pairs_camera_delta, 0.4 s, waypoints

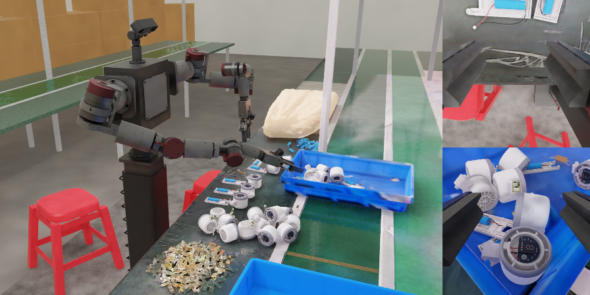R 330 87 1934, 84 28 46, 36 33 -87, 64. L 126 -45 2237, 7 94 32, -33 33 -88, 51. Camera 863, 0 -94 -34

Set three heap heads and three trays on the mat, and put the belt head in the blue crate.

R: position x=-18 y=-25 z=-18 rotation rx=-0.7 ry=-0.2 rz=+0.0 grip=+16 | L: position x=+0 y=+0 z=+0 grip=+1
